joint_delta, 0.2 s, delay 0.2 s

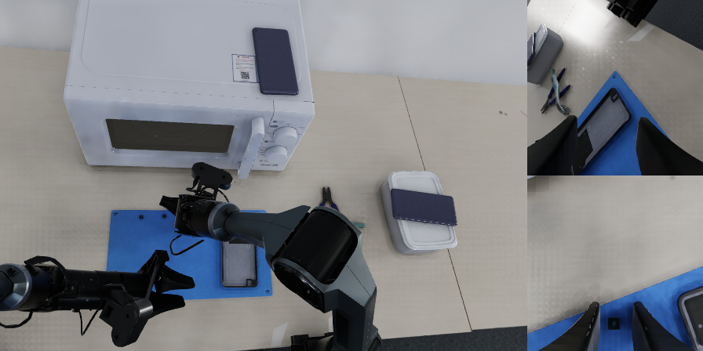R joints 49 117 -61 -39 36 102, 302 -82 15, 35 -13 -93, -39 -92 -1, 22. L joints -48 103 -22 49 -55 45, 122 -34 111, 0 -90 -44, -54 37 -76, 41. Camera -5 -10 867, 41 -22 -88, -8 -98 21

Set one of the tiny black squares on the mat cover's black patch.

R501501499499502500489 L500500500500500500502
